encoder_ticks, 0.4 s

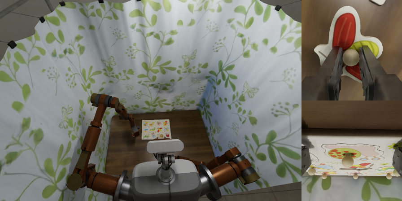R joints -65 106 -153 98 -49 -95 72, 404 -48 24, 71 -2 -71, 3 100 0, 65. L joints 135 -89 -93 -92 -11 -18 -119, 440 200 110, -1 0 -100, -92 -39 1, 11. Camera -125 61 1298, 62 -2 -78, -6 -100 -2
1303,3253,308,3163,1485,970,2865,65,3586,1036,989,1004,1920,1838,696,11

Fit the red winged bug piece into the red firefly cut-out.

1303,3259,313,3162,1491,964,2864,65,3578,1029,993,1012,1918,1821,691,0
